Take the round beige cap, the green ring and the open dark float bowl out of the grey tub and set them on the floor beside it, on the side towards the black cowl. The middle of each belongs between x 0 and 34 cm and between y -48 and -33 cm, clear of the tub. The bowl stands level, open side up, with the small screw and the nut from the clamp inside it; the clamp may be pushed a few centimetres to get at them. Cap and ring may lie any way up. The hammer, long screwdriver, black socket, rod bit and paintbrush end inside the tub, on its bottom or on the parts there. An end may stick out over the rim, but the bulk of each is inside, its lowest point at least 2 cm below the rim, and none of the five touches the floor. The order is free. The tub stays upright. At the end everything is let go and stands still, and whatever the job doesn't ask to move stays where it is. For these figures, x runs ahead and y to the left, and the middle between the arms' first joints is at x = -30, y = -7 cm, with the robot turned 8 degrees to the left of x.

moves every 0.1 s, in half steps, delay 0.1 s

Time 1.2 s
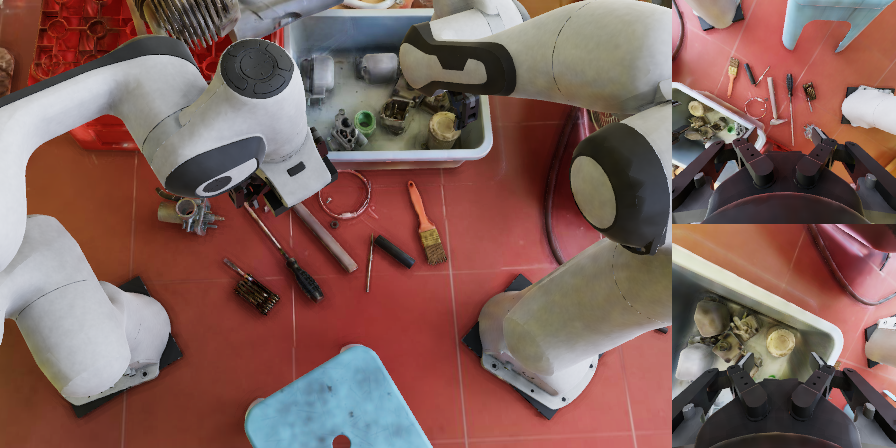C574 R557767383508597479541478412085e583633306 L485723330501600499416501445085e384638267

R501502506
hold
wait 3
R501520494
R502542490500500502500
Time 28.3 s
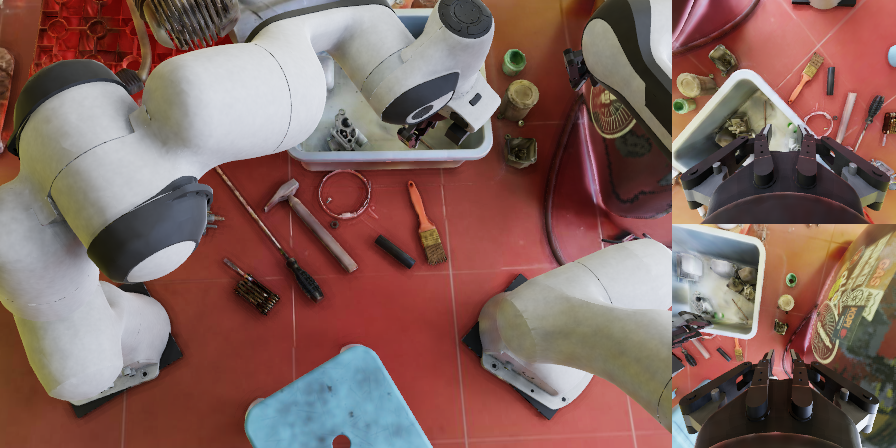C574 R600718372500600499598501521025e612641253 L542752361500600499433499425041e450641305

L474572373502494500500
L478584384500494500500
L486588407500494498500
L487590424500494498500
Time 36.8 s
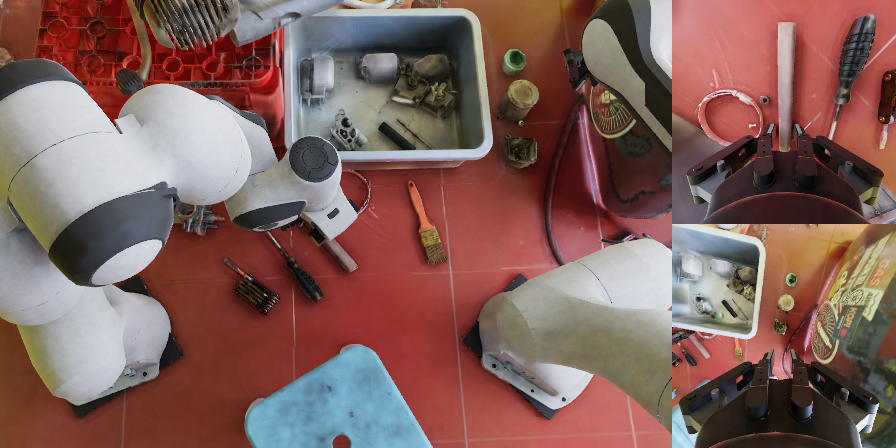C574 R600718372500600499598501521025e612641253 L493793341495600506425500434026e443637304

L500498500500500500478
L500498500500500500481
L500498500500500500481
L498472502500500500481
L498446502
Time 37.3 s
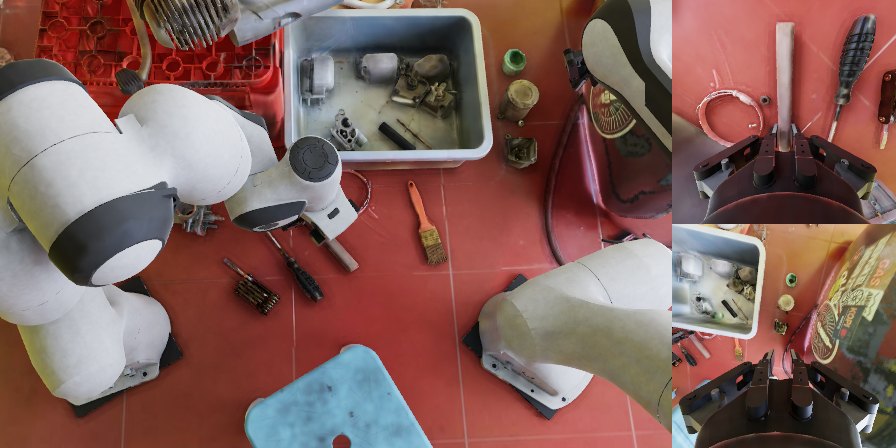C574 R600718372500600499598501521025e612641253 L493793341495600506425500434018e441637303

L506408479500496500490
L517392454500494500490
L543378439500488500490
L558374444500484500490
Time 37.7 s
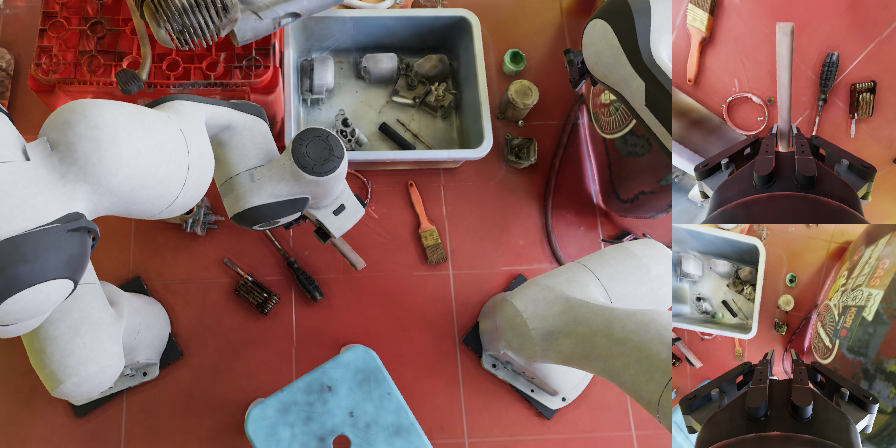C574 R600718372500600499598501521025e612641253 L496774336495600507427501431018e427631294

L573384504498480502490
L580398557498478502490
L573434614498480502490
L562462627500482502490
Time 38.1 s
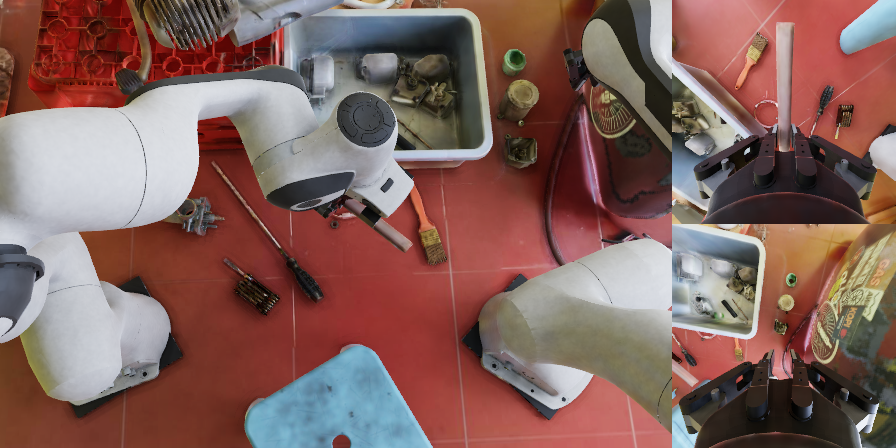C574 R600718372500600499598501521025e612641253 L508753336495600506437501422018e419630289

L549490630500486500490
L547496632500488500490
L549512632498490502490
L551526633498492502490
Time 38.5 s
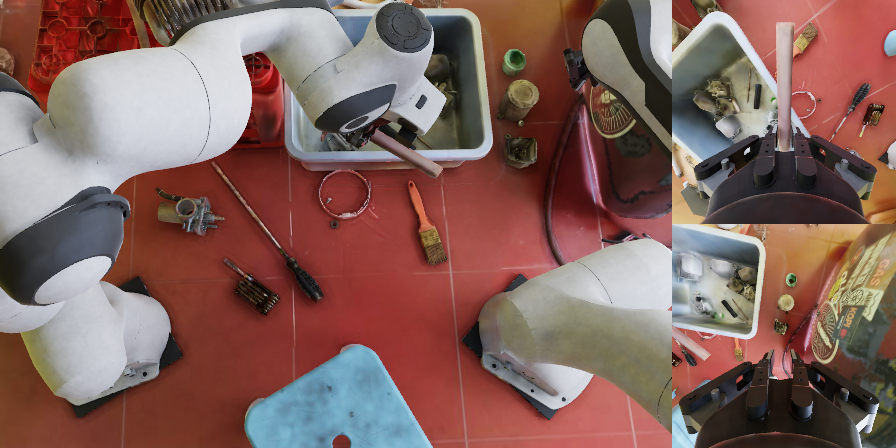C574 R600718372500600499598501521025e612641253 L520748367494600506448502415018e436635301

L560560620
L561584604498498502490
L558616556
L553630521
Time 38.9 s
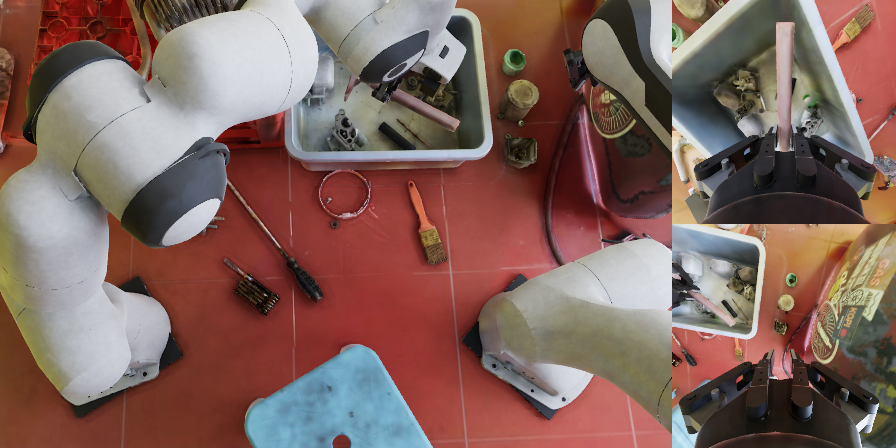C574 R600718372500600499598501521025e612641253 L529759388493600504451500413018e453645314

L528612493500502498490
L507586497
L493550503
L495534503
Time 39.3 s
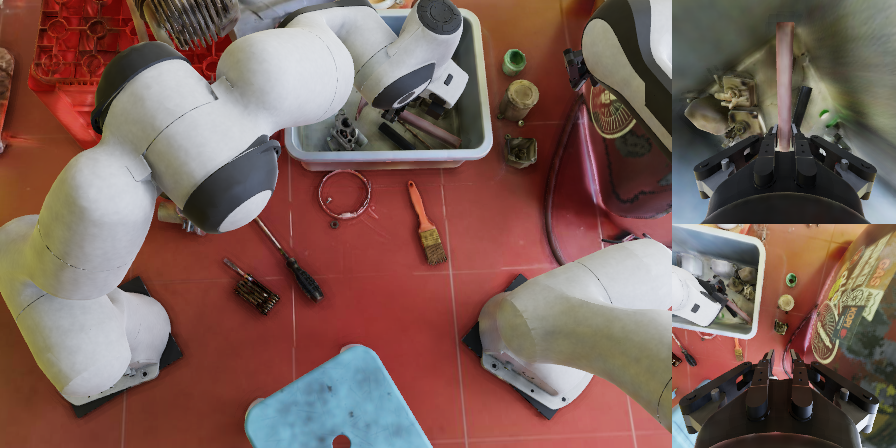C574 R600718372500600499598501521025e612641253 L535783390493600504450500413018e464658321

L502516500500502500514
L504504501500502500514
L502498502500502500514
L500500500500500500507
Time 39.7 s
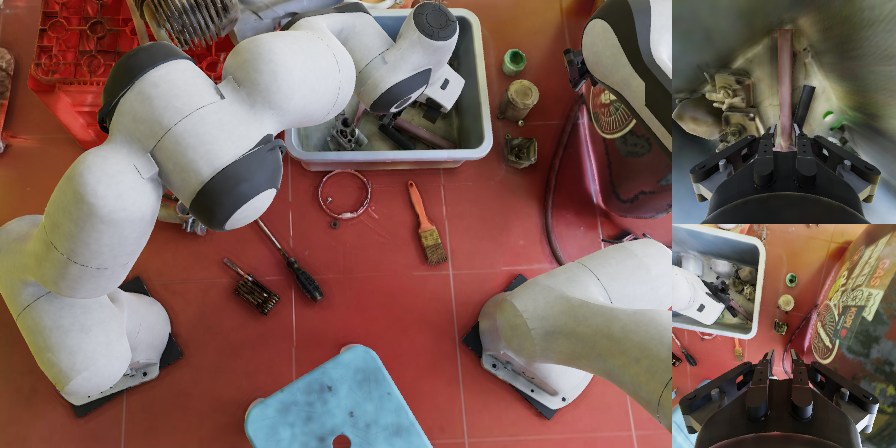C574 R600718372500600499598501521025e612641253 L535787391493600504450500414029e465659322

hold
hold
hold
L504478503
L509454504
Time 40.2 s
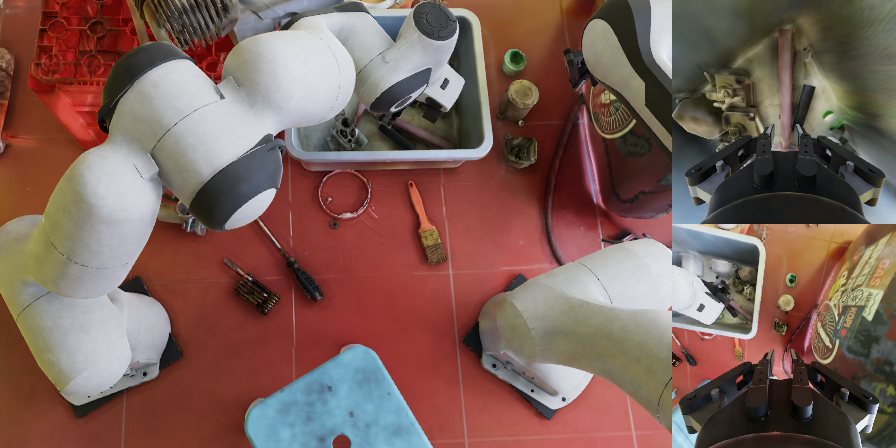C574 R600718372500600499598501521025e612641253 L535787391493600504450500414033e465659322

L501412494498504500500
L489390482498508502500
L463390448498510500500
L449402420498514500500
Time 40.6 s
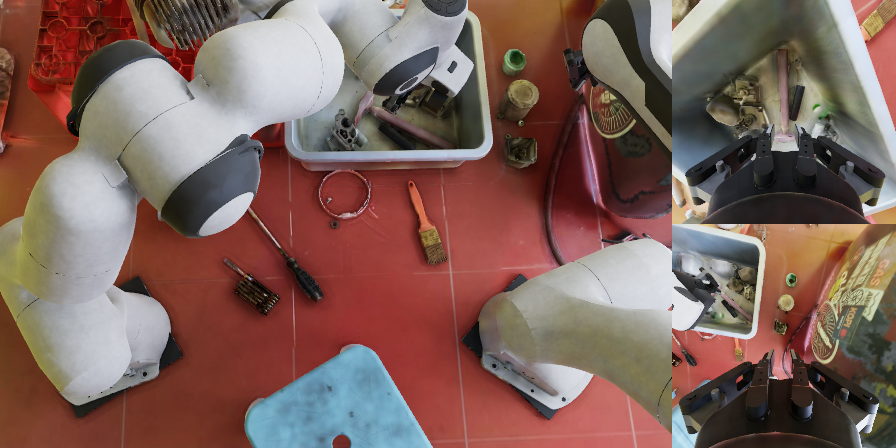C574 R600718372500600499598501521025e612641253 L535772390494600504447500415033e460653318

L436434393496516497511
L434450389496514497511
L434478383498514498515
L434494381498516498507
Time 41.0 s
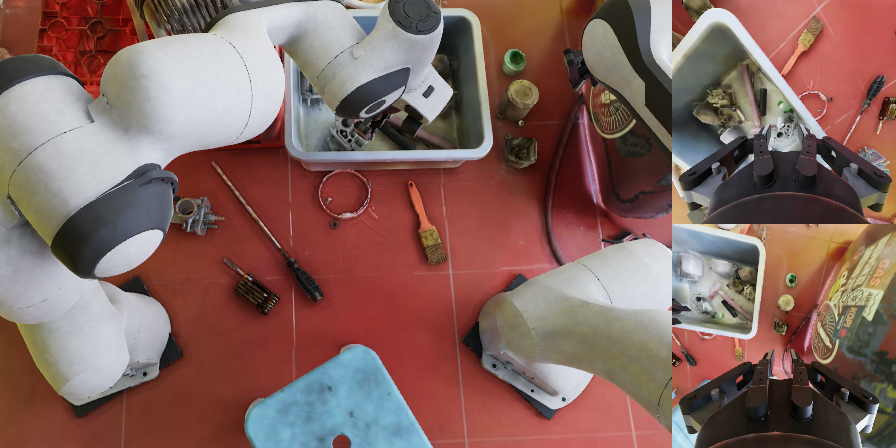C574 R600718372500600499598501521025e612641253 L522755367495600502438498422044e441637304

L436516381499514496505
L439528386499514496500
L443542389499512496500
L447550389499512496500
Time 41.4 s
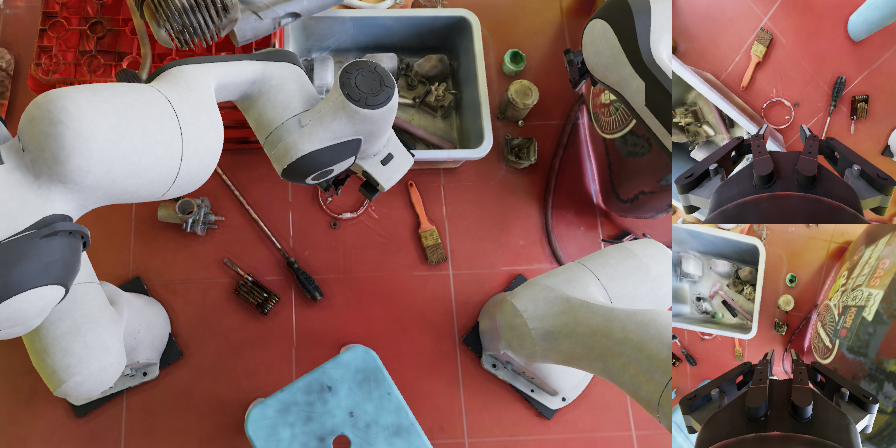C574 R600718372500600499598501521025e612641253 L509758343497600501429499429050e426631293

L447560398499510496500
L449564400499510496500
L455560407498510498500
L460554416500508498500
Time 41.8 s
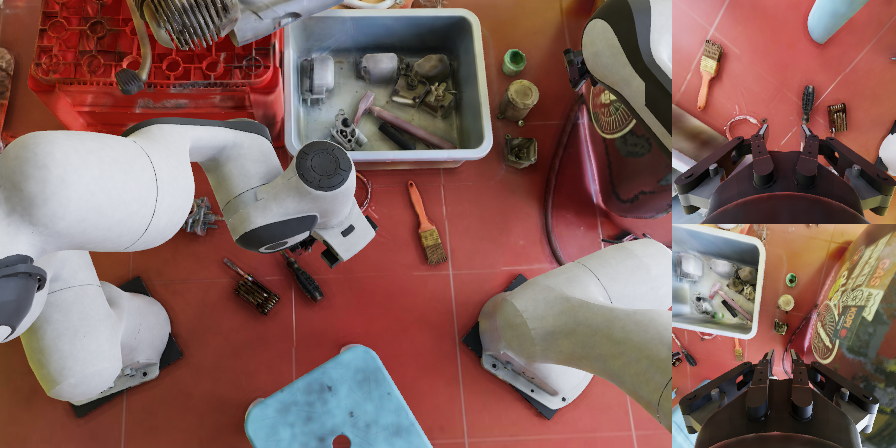C574 R600718372500600499598501521025e612641253 L498771321499600500423499436050e419630288

L473536444500504498500
L481524462500504498500
L495508485
L499502496
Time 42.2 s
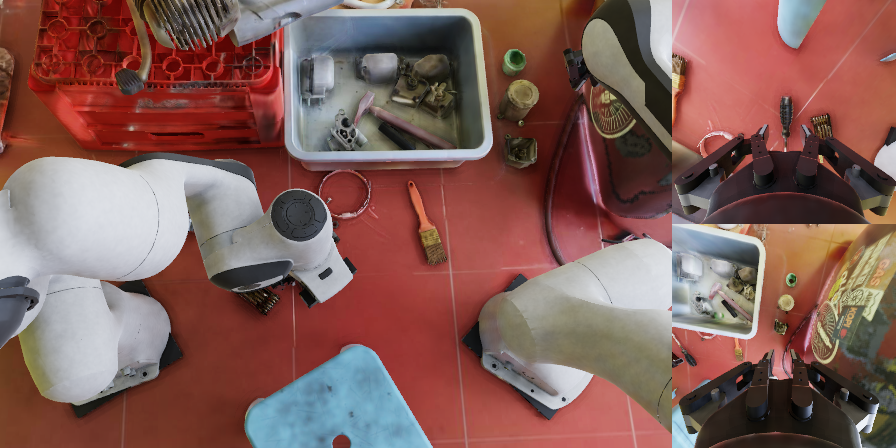C574 R600718372500600499598501521025e612641253 L492778310500600500421500439050e419630286

hold
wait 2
L498520500
L496542499
L496564499
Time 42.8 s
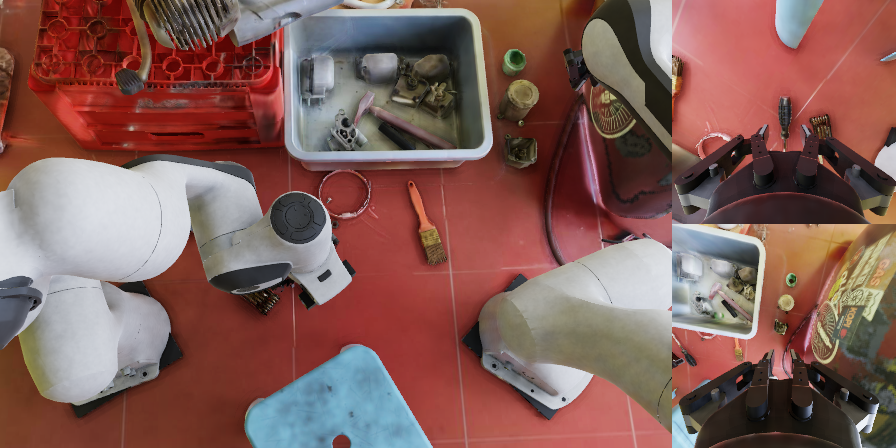C574 R600718372500600499598501521025e612641253 L492780310500600500421500439050e422631287

L498568500
L502550500
L504534501
L504512501500498500460
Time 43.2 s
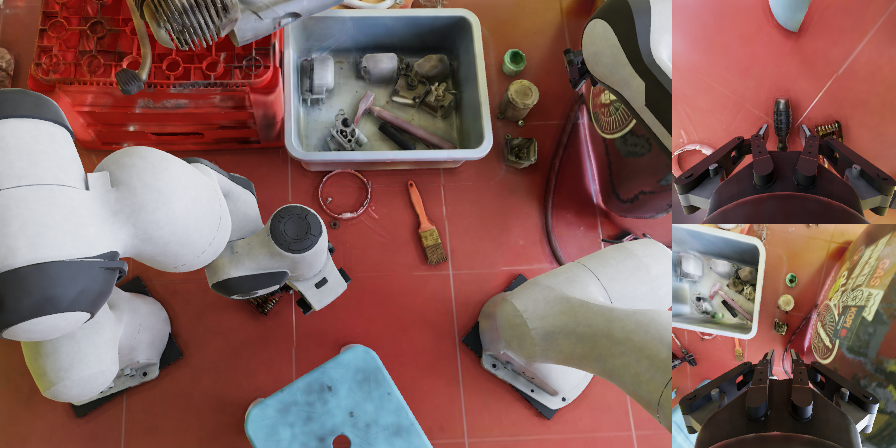C574 R600718372500600499598501521025e612641253 L491792310500600500421500439050e436633293

L502504502500498500460
L502500500500500500460
L502500500500500500462
L500500500500500500471
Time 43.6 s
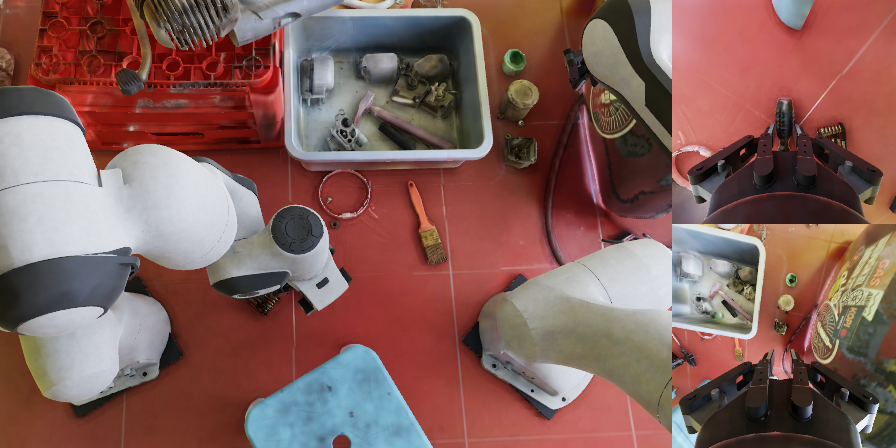C574 R600718372500600499598501521025e612641253 L491793310500600500421500438028e438634294

L500502500500500500473
L500502500500500500473
L496474501500500500473
L491448502
L507400495
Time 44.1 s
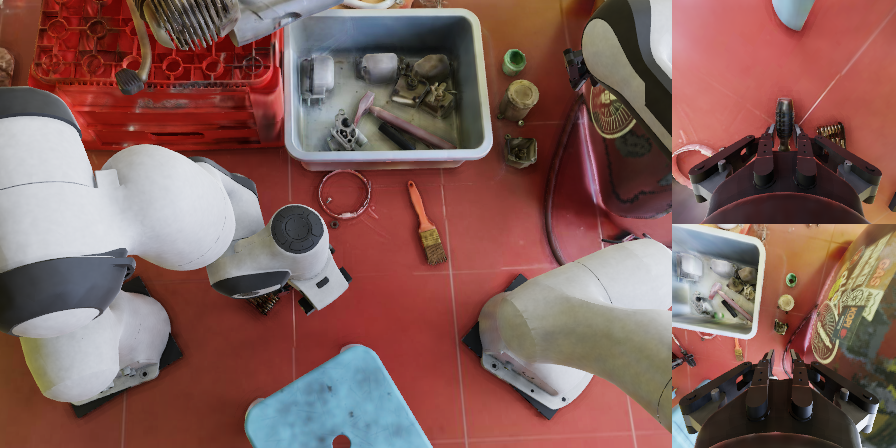C574 R600718372500600499598501521025e612641253 L491790310500600500421500438027e435633292

L523376486
L568380475
L598398471498500500490
L624422480
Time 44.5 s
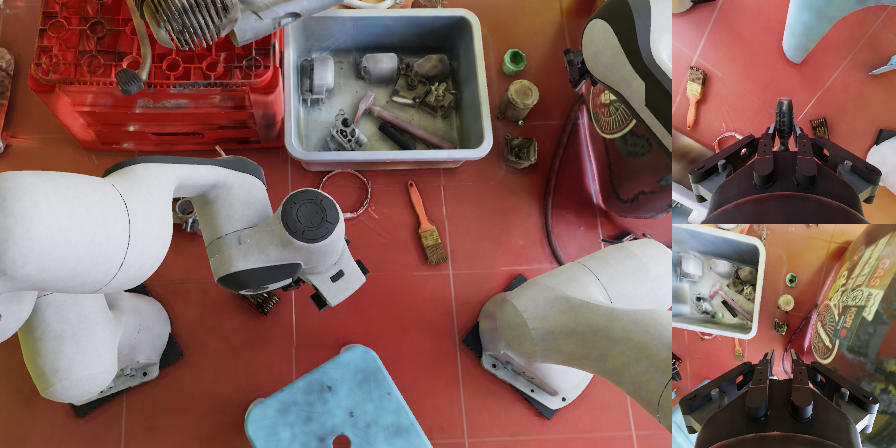C574 R600718372500600499598501521025e612641253 L500767307501600501421501439027e414630283

L626430491
L626436525500500500490
L625438549
L602450590500496500490
